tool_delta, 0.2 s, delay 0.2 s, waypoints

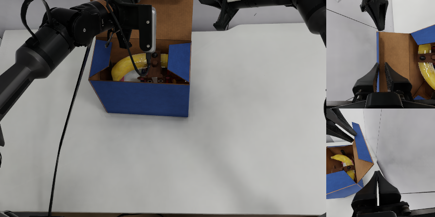R 65 559 515, -76 51 40, 39 -14 91, 0. L -74 531 485, 46 54 71, -4 81 -59, 17. Camera 851, -5 92 40, 100 5 0

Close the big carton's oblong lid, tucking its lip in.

R522467512499499500500 L509555471481498496499
